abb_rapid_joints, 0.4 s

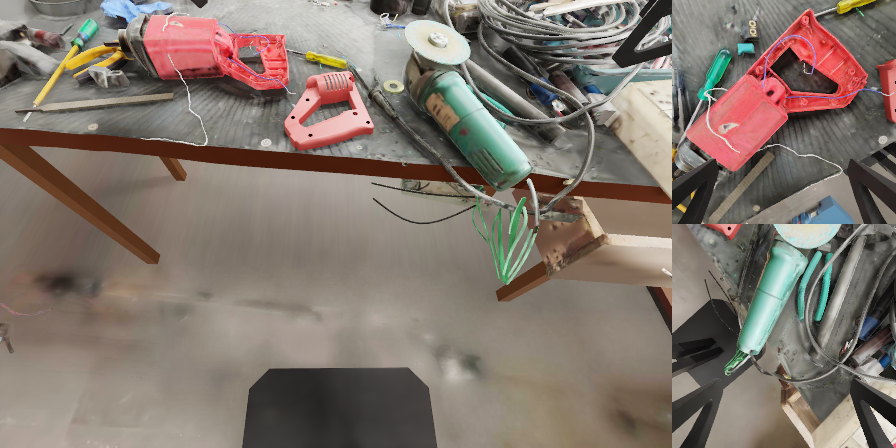R joints -84 65 66 -110 -96 5 88, 513 -269 182, 23 27 -94, 76 -65 0, 99. L joints 98 -38 -94 68 96 -11 -82, 691 232 144, 15 -13 -98, -65 -76 0, 99. Torso joints 12. Base. Camera 217 25 329, 50 -1 -87, -1 -100 1
T_ROB_R: MoveAbsJ [-84.4,65.1,65.8,-109.5,-95.9,4.9,88.3], vmax, fine, tool0;
T_ROB_R: g_MoveTo 99.3;
T_ROB_L: MoveAbsJ [97.6,-37.7,-93.6,67.7,95.9,-10.5,-81.7], vmax, fine, tool0;
T_ROB_L: g_MoveTo 99.2;
Set_torso [11.8];
Set_base [0.0,0.0,0.0];

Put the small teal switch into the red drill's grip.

Set_base [18.6,-7.0,0.0];
